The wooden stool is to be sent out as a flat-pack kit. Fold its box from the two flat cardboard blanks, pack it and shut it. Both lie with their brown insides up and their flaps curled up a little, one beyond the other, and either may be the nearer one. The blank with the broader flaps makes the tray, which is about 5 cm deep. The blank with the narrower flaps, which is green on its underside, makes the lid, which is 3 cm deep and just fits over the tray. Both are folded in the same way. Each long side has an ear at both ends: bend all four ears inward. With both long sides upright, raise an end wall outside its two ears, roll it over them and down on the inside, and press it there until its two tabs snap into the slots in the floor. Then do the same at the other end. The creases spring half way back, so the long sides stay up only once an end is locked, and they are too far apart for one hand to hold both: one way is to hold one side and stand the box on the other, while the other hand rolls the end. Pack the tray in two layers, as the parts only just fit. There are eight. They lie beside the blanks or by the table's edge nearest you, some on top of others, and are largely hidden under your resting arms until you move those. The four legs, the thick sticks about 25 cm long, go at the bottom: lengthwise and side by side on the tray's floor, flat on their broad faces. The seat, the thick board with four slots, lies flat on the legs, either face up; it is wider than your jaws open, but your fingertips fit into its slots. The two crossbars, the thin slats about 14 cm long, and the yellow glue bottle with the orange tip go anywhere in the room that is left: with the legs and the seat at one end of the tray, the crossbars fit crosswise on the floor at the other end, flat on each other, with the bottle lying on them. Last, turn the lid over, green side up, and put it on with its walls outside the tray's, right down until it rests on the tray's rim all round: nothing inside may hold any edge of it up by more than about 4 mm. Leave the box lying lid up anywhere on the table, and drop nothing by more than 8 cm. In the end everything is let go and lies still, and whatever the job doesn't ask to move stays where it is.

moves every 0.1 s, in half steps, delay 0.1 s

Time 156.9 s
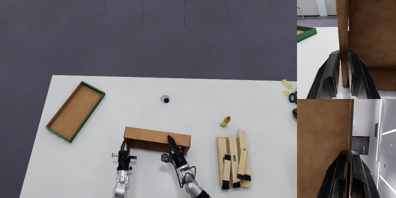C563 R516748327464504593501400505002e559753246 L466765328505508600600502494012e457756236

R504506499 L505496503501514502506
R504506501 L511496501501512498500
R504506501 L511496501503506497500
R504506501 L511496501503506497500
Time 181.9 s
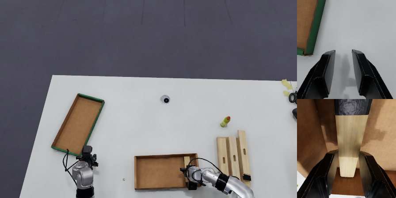C563 R540781293499597523400500498028e579725262 L426770311504584554600500493024e434739250

R498500501500500500508
hold
hold
hold
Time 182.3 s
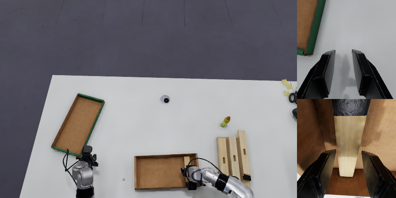C563 R540781293499597523400500498037e579724262 L426770311504584554600500493024e434739250

R500466500
R498434499
R466444497
R436476493
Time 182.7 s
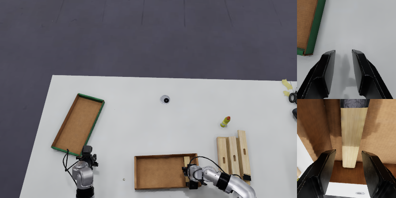C563 R539774293501597524400502498037e578723264 L426770311504584554600500493024e434739250

R419508494
R424524495e444530551
R461542501e465516531
R499560502501504496500
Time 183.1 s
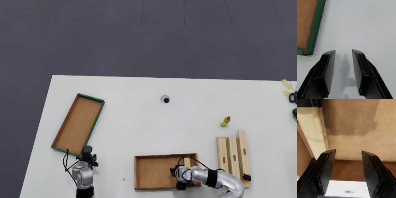C563 R525776292498597523400499497037e572728270 L426770311504584554600500493024e434739250

R527548501
R534526503
R542508502
R546504501
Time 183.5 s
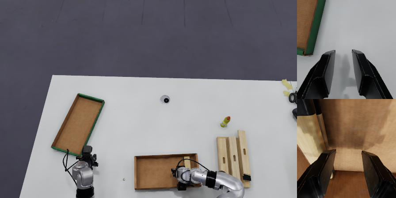C563 R531783292500597523400500499037e574727268 L426770311504584554600500493024e434739250

R538500502
R521496502
R507496502
R501498502
